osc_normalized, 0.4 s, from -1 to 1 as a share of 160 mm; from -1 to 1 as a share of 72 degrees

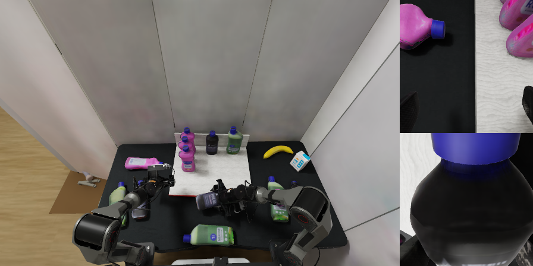R 234 -24 64, 24 50 -83, -90 -21 -39, 70. L 325 236 109, 65 -12 -75, -2 -99 14, 99. Camera -115 41 975, 65 0 -76, -2 -100 -2

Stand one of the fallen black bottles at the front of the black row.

[0.296, -0.008, 0.130, -0.121, -0.273, 0.119, 0.42, -0.256, 0.618, -0.039, 0.019, 0.269, 0.063, -1.00]
